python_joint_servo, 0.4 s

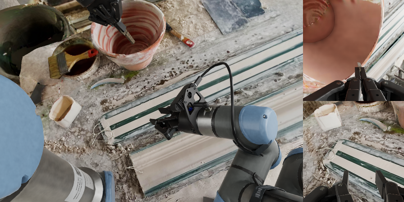R joints -26 -87 -156 22 97 9, 271 19 144, 21 72 -66, 86 -45 -22, 42. L joints -77 -98 -95 -95 60 21, 510 151 252, -16 -55 -82, -3 -82 57, 2. Camera 74 -18 767, 37 9 -93, 10 -99 -6
right.servo_j([-0.458, -1.512, -2.730, 0.378, 1.700, 0.165])
right.gripper.move(0.042)
left.servo_j([-1.351, -1.716, -1.659, -1.657, 1.042, 0.371])
left.gripper.move(0.002)

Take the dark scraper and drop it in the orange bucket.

left.servo_j([-1.397, -1.785, -1.674, -1.546, 1.102, 0.238])
left.gripper.move(0.000)
